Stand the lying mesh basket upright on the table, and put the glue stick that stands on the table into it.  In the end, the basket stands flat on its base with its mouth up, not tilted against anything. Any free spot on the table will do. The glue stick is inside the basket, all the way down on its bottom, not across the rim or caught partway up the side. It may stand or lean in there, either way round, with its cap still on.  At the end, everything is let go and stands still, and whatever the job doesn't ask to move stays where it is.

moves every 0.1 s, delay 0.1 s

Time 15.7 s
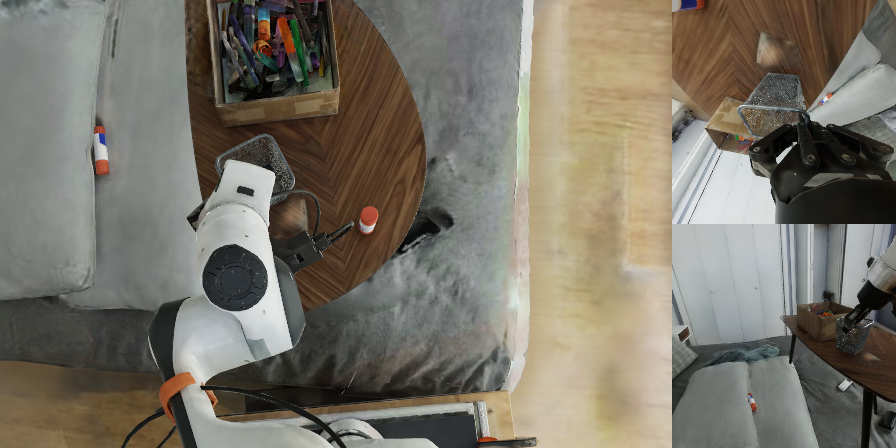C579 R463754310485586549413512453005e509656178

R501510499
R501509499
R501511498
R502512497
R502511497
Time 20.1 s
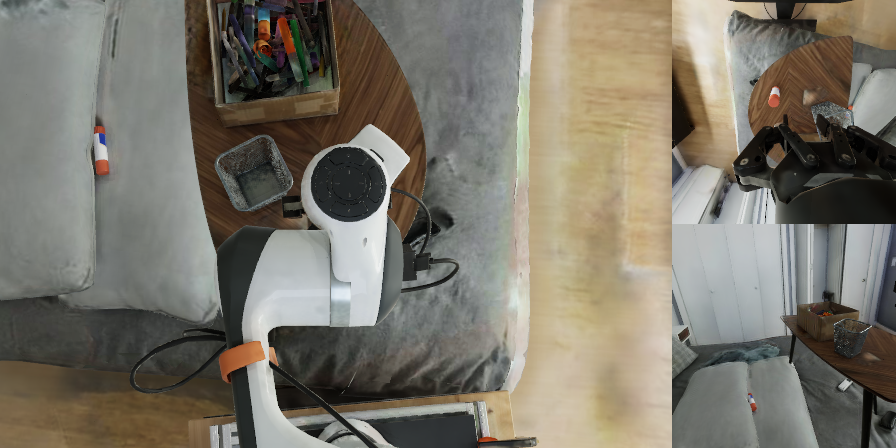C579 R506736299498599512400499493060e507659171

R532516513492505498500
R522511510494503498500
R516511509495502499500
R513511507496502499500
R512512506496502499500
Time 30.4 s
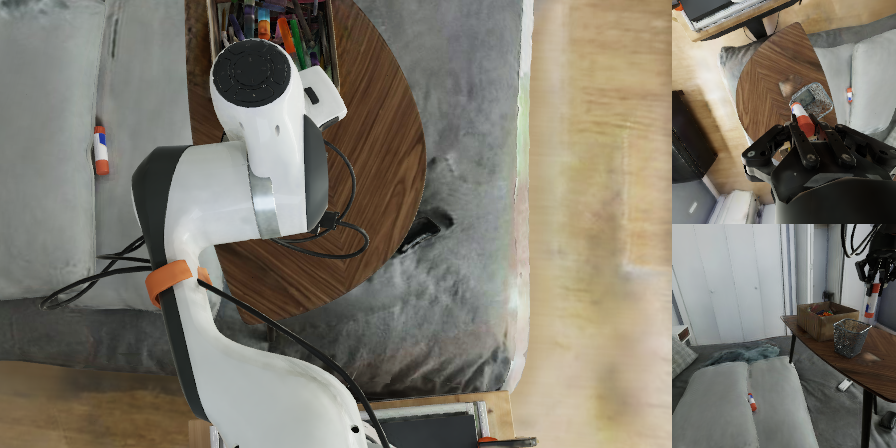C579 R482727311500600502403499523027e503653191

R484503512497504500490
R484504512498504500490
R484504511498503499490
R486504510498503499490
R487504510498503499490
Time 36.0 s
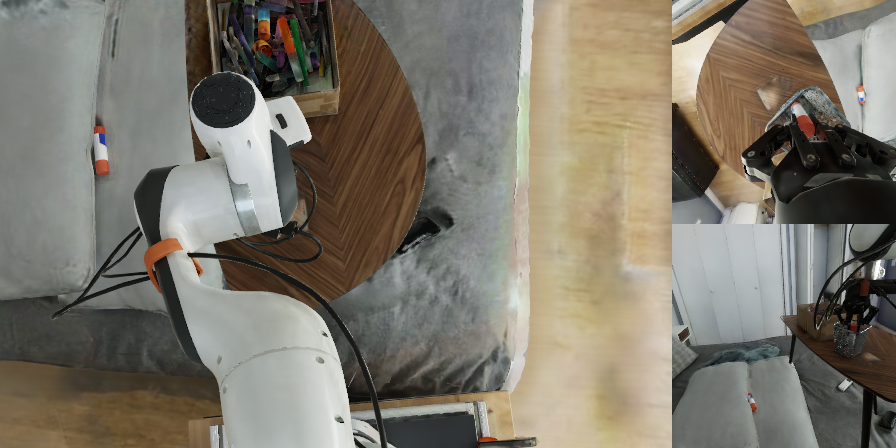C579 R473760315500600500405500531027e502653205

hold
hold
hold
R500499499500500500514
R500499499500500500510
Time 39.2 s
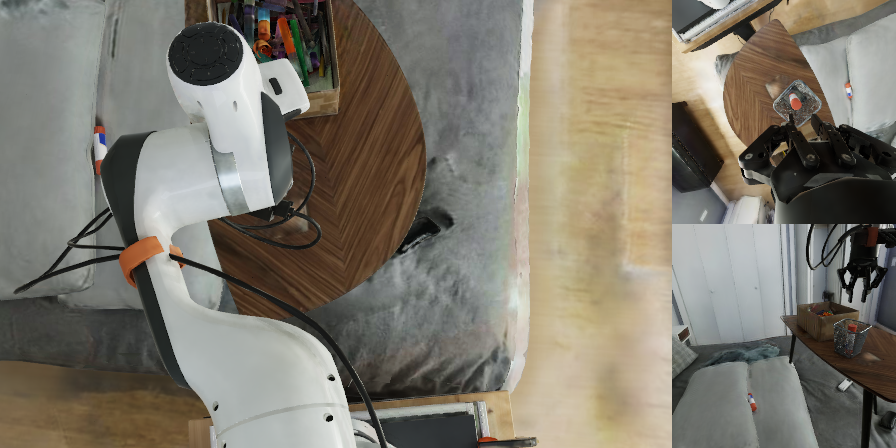C579 R473732315500600500405500532036e502653199

hold
hold
hold
hold
hold
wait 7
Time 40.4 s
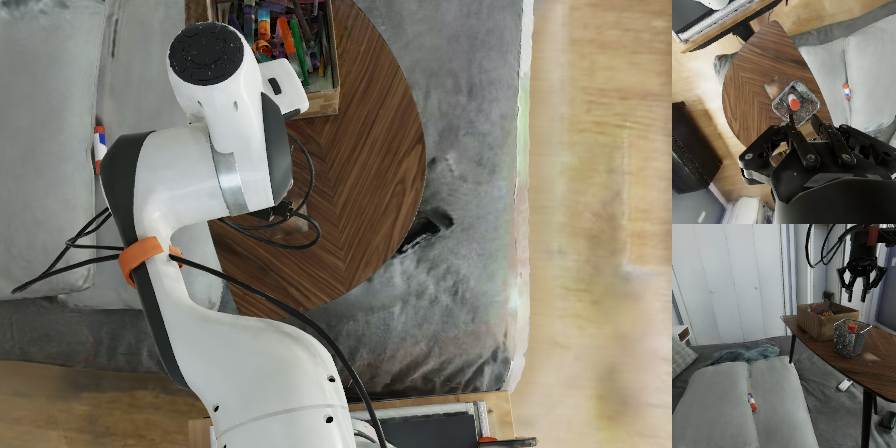C579 R472731315500600500405500531036e502653199

hold
R501502499
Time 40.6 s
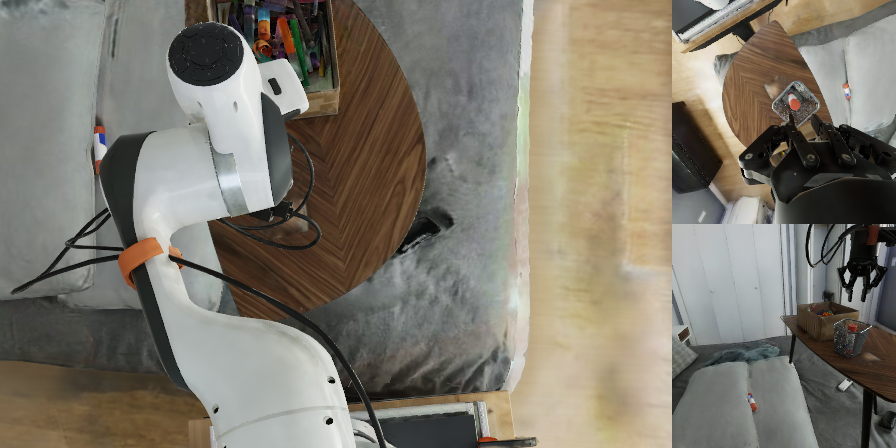C579 R472731315500600500405500531036e502653199

done
